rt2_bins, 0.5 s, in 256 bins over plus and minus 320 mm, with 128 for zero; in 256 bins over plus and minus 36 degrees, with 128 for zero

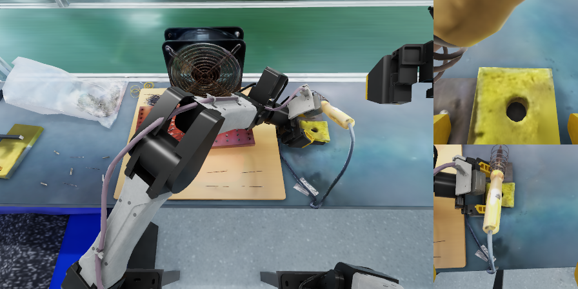R 275 -280 311, 49 -3 -87, -4 -100 1, 94. L 397 -248 35, -6 -91 -42, -100 7 1, 79. Camera 51 -1 553, 48 2 -88, 1 -100 -1

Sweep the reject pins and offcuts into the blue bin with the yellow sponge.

0 128 128 128 128 128 128 0 128 128 128 128 128 128 43
